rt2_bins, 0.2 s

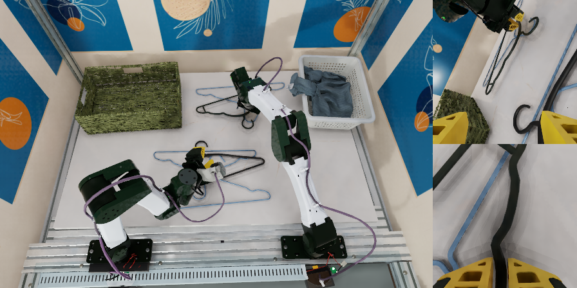R 558 -163 26, 42 -27 -87, -55 -84 -1, 9. L 290 31 101, 89 -41 -22, -40 -43 -81, 54. Camera -167 -5 971, 50 0 -87, -2 -100 -1

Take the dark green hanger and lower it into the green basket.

0 107 133 140 127 136 144 255 124 117 128 137 124 120 108
